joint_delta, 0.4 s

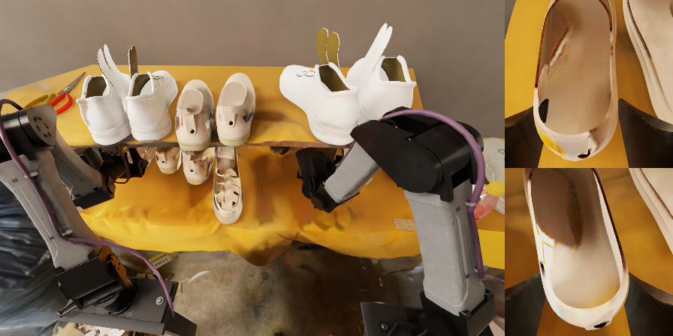R joints 35 128 50 48 46 21, 431 -143 27, 91 -24 -35, -24 -97 2, 69. L joints 34 126 38 67 32 11, 412 483 36, 95 -1 -30, 0 -100 1, 66. Camera -80 -5 609, 65 10 -76, 11 -99 -4

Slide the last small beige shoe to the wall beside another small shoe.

R498506502509493495462 L477528552466450487459
